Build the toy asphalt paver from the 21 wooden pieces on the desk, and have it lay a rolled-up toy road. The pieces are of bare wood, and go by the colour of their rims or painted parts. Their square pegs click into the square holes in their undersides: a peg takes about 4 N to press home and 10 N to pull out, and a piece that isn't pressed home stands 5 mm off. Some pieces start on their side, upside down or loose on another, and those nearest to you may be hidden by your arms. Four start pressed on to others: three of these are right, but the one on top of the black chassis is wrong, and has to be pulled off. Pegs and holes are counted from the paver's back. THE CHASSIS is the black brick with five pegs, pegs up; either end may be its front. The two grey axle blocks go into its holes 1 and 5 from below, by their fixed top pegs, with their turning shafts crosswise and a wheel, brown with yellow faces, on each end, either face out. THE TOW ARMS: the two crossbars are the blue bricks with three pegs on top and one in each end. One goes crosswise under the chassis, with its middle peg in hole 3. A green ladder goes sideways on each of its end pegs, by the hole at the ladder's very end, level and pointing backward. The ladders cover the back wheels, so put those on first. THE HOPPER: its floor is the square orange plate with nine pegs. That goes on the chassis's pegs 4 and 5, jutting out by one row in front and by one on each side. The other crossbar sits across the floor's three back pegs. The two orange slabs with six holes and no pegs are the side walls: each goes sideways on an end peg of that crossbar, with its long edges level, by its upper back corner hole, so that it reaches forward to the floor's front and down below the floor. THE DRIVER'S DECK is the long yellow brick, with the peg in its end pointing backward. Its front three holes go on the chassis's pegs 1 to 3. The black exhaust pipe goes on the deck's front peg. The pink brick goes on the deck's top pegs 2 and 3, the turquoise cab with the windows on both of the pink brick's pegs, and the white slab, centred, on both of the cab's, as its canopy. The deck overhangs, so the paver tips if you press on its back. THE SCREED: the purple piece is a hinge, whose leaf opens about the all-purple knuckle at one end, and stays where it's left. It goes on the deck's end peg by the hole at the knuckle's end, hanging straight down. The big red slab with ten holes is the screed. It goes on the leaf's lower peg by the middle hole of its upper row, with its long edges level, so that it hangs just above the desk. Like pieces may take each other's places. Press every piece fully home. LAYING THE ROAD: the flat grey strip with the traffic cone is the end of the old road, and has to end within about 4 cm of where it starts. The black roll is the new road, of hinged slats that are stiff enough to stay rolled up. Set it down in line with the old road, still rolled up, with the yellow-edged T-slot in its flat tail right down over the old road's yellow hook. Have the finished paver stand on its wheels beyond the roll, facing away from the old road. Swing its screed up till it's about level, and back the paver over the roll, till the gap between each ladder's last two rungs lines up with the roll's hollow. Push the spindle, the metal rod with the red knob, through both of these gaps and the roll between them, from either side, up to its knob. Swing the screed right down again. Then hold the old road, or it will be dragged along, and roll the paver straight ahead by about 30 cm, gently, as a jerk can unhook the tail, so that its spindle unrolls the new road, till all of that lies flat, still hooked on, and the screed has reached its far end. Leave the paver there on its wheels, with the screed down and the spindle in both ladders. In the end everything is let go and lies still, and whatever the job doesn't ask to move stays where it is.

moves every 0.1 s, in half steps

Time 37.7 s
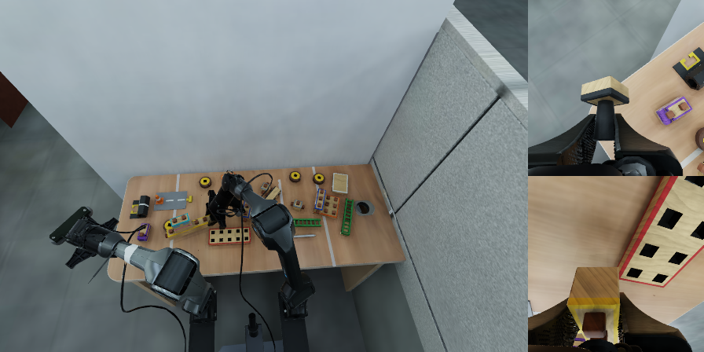C556 R446744364456587479537497407031 L370708329463590521551501586017

R386468428505504504490 L508510502499500494490
R385484431506504506490 L508508502
R384496433506506506490 L507508501
R382506434504506507490 L507508501
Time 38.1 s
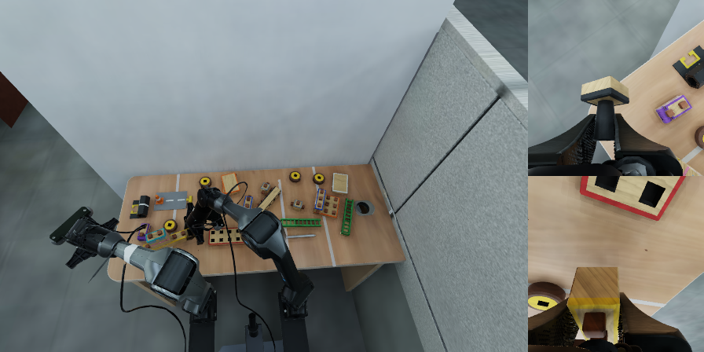C556 R429744350456587480538498407031 L370708328464591521551501586017

R380516433503506505490 L505508502
R414530458503506505490 L504506503
R448540483503506505490 L504504503
R475526504503506505490 L503504501
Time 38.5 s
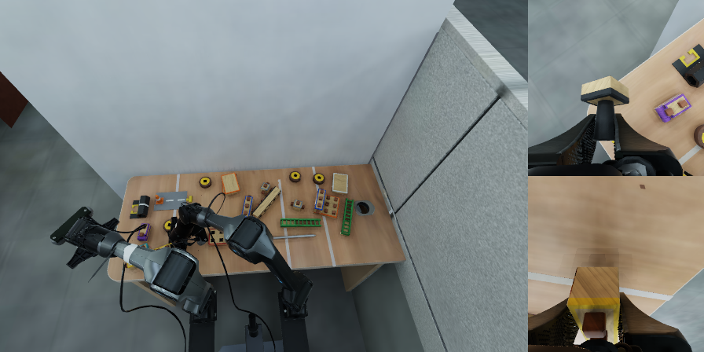C556 R417751340456588480537497407031 L370709329465591521551500586017

R488510516503506505490
R492496511503504505490
R493492508
R493492508
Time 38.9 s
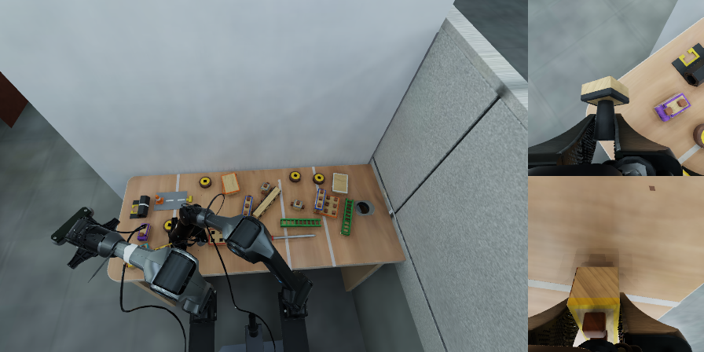C556 R416752341455587481536498407031 L371709329465591521551500586017

R493490508
R495490507
R497492506
R498492505
